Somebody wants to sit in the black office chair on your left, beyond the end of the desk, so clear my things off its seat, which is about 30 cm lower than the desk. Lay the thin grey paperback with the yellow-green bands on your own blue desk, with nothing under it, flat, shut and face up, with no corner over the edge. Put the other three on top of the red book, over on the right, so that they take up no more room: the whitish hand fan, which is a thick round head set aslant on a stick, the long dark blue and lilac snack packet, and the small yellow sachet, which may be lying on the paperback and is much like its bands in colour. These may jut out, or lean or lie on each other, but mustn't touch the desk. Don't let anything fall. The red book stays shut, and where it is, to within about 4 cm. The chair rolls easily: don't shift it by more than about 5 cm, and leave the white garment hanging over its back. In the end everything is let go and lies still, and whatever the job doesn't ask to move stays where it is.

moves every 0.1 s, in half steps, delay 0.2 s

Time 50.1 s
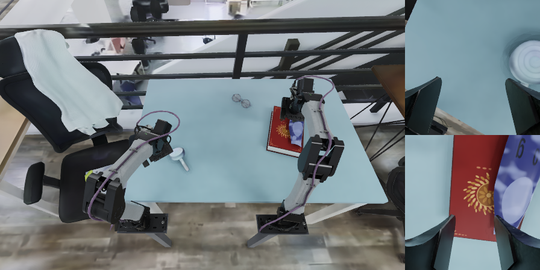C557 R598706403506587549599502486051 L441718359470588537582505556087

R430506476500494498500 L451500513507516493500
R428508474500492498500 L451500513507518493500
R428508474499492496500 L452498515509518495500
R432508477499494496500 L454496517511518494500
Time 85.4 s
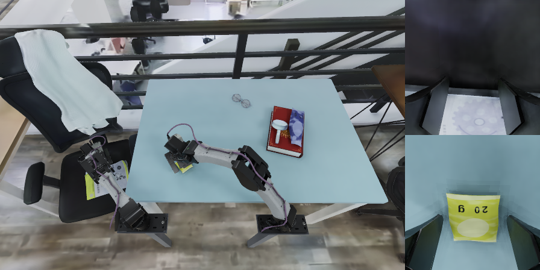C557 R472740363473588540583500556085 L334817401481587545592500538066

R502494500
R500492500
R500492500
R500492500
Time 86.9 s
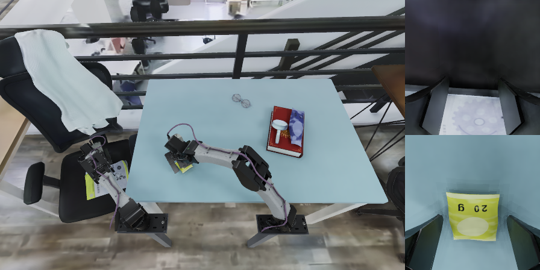C557 R472740363473588540583500556085 L334817401481587545592500538066

R500500500500500500460 L506506485495500497500
R500500500500500500460 L512514470489500493500
R500500500500500500460 L518516457489500493500
R500500500500500500460 L523518448487500494500
R500500500500500500460 L526518440489500493500
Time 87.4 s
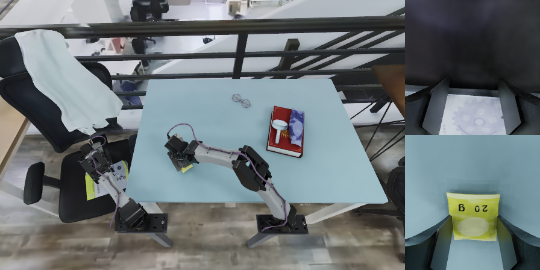C557 R472740363473588540583500556056 L335817400482588545592500538066

R500500500500500500460 L518516439492500497500
L510508440
L505508439
L503506439
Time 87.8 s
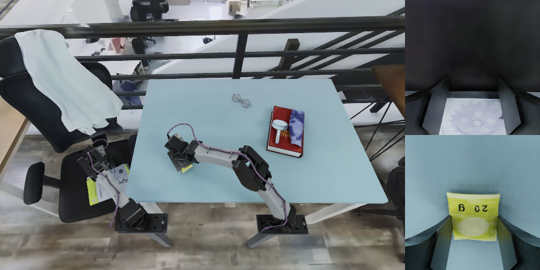C557 R472740363473588540583500556056 L341819392485590540593498537066

L503506439
L503506437
L503504437
L503504439
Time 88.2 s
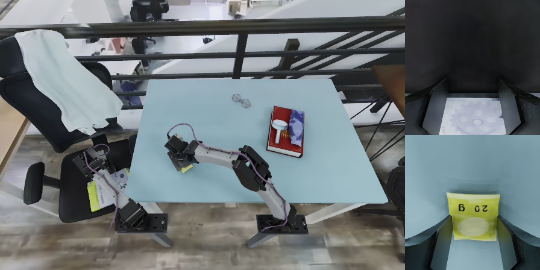C557 R472740363473588540583500556056 L343819384485591539592498539066

L503502439
L504502441
L504502443502504502500
L499502462503506504500
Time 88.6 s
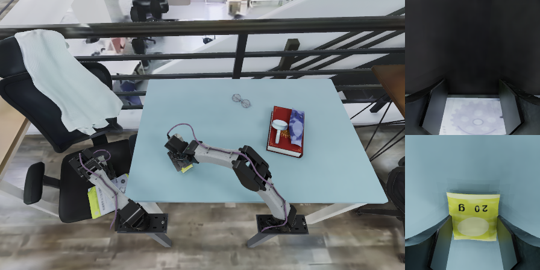C557 R472740363473588540583500556056 L346819375484591538592499540066

L499500468505506503500
L500500470505506503500
L501500465502506502500
L496500474
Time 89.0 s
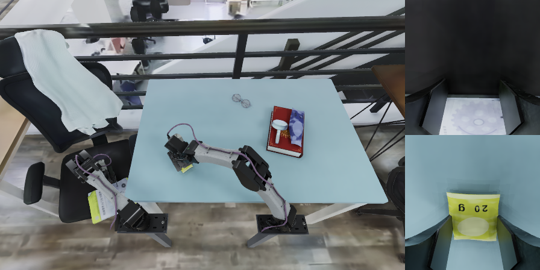C557 R472740363473588540583500556056 L349819368484591539592499540066

L495500478
L495500478
L497500476
L498500474
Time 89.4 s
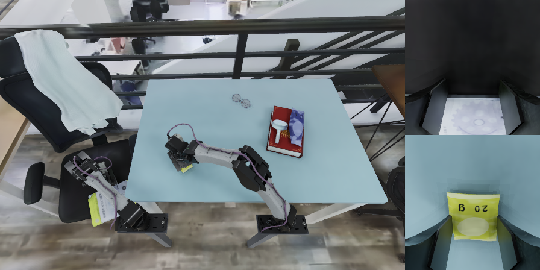C557 R472740363473588540583500556056 L349819365484591539592499540066

L497498476
L497498478
L494498487
L491498491
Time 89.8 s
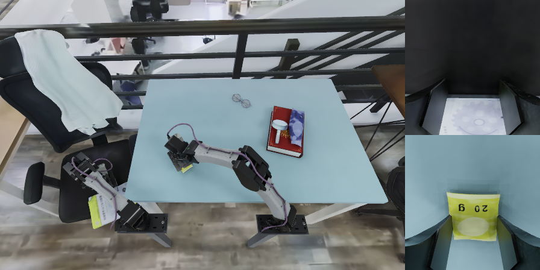C557 R472740363473588540583500556056 L351819361485591539592499540066

L489498495
L489498495
L490498497
L490498497
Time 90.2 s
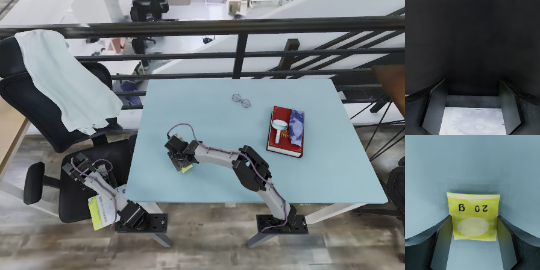C557 R472740363473588540583500556056 L351819361485591539592499539066

L490498497
L490498499
L492498501
L495498505
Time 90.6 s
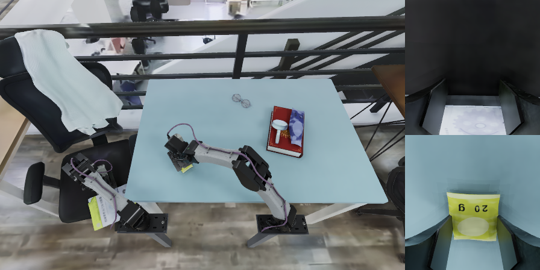C557 R472740363473588540583500556056 L350819360485591539592499539066

L497498507
L497498507
L497498507
L497498507
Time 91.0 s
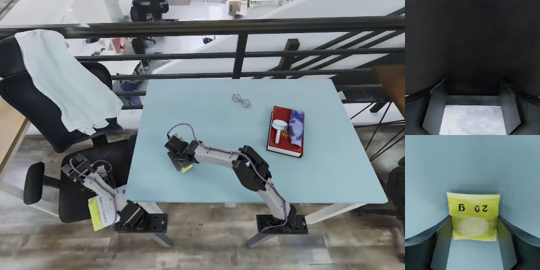C557 R472740363473588540583500556056 L350819359485591539592499539066

L497498507
L497498507
L497498507
L497498507
L497498507
L497498507
L497500505
L497498505
L499500504
L499500504
hold
R513480506500504500490 L493490519
R526458514500506500490 L487480534
R553426529500512500490 L483450539504496497500
R576402538498518498490 L487422538507492495500
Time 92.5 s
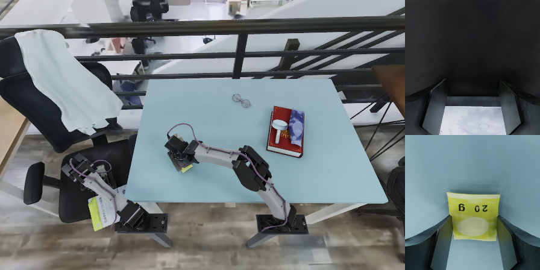C557 R472739363473587540583500556056 L349818360485591539592499538066

R604400552497524496490 L495392525509486493500
R617408558495526495490 L491366521515484494500
R610434551495522495490 L499378508517482492500
R601456542495520495490 L506402497516480488500
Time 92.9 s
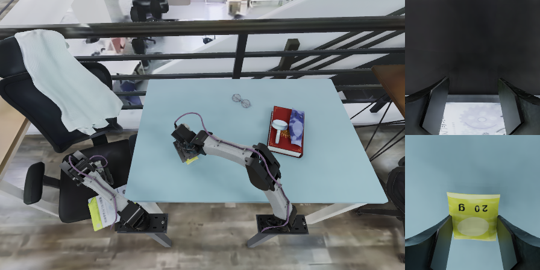C557 R482724369474586544587502549056 L347809364486590541592497540066

R590470534493516495490 L514426482516478486500
R567488519493510493490 L515452478512482486500
R571500518491508491490 L515462476514480486500
R577506519491508491490 L509466479516480488500
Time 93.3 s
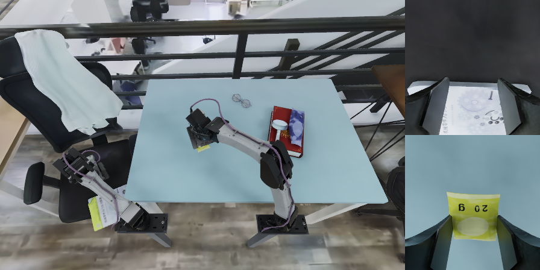C557 R495714378479585548593502537056 L347795365485587547588490546066

R591506528491510493490 L509466475520478487500
R575506520491508495490 L498466484519480493500
R572506520492508497490 L492466489522480497500
R569508518492506497490 L491466491524480499500
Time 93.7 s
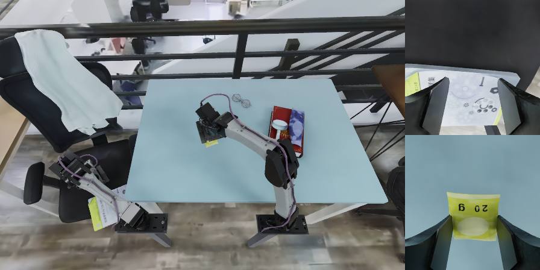C557 R506713384484586549596501530056 L351793359490587549583480552066

R578512523492506497490 L494466485528478498500
R563510519492504499490 L488468490524482501500
R562508522492504499490 L486468490524482501500
R560506524492504501490 L485466494526480500500
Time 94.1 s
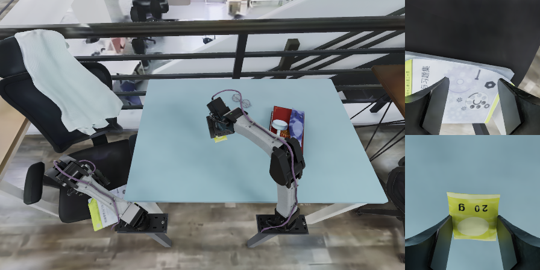C557 R520712390490586550598499521056 L354792354490583555575471559066

R571508528492506501490 L490466487528478498500
R560508522492506503490 L486468490522482499500
R560506522492504503490 L486468490522482501500
R558506524492504503490 L488466490524482501500
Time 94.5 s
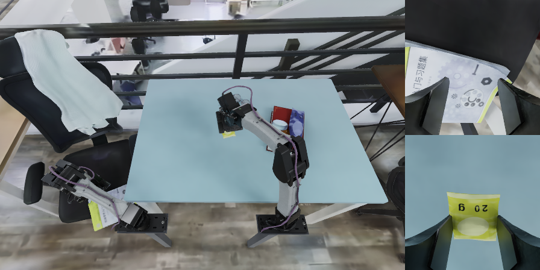C557 R531712396494586551599499514056 L355792350488579560568462563066

R567504529492506503490 L495468482526480498500
R554504525494504503490 L490470487522482499500
R555502529494504503490 L486468490524482501500
R553502533495504505490 L490470487524482499500
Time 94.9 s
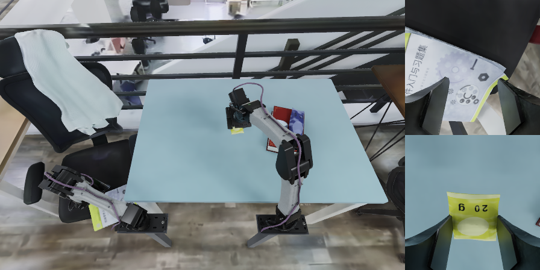C557 R540712400497586550600499508056 L356791347486576564562456565066

R564502539495506505490 L497472478526480496500
R555512533492504503490 L496476484522484497500
R555524531488504502490 L500478484522484497500
R555534531486504502490 L504480483522484497500
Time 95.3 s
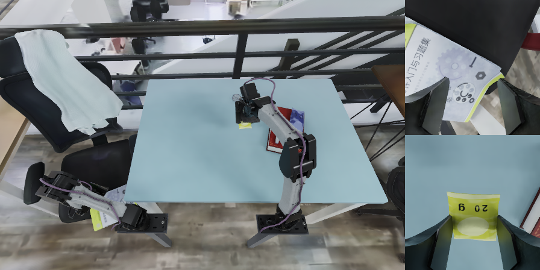C557 R550709405500585553600500501056 L356789343483570569554448567066

R564538537484506502490 L510484474523480493500
R554540527484504502490 L507488479520484495500
R557538528484504502490 L509490479521484493500
R557536528484504504490 L517496477523484491500
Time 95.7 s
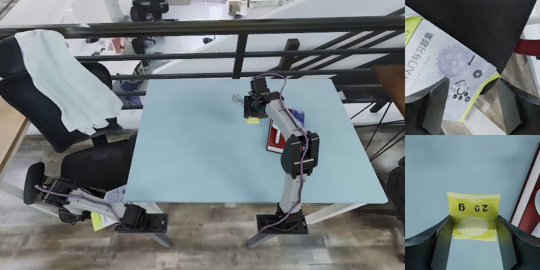C557 R561707411503584554600500494056 L356787339478565573547442566066

R564536537486506504490 L526500470524482486500
R552540527486504504490 L525504476519486489500
R554544523484504504490 L527500474521484489500
R554542527484504504490 L526500468525482488500
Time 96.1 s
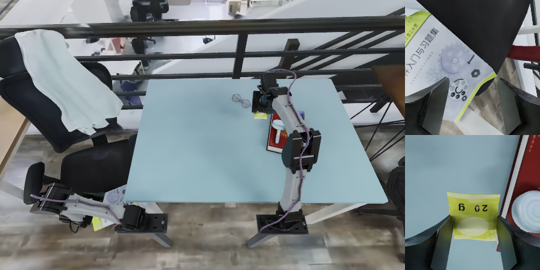C557 R573706418508584554599499486056 L356787334474559576537433565066

R549540529485502506490 L528500468524482486500
R557544528485504506490 L530504457528478484500
R560546524483506506490 L532500455530476484500
R554546525483504506490 L537504446534474483500
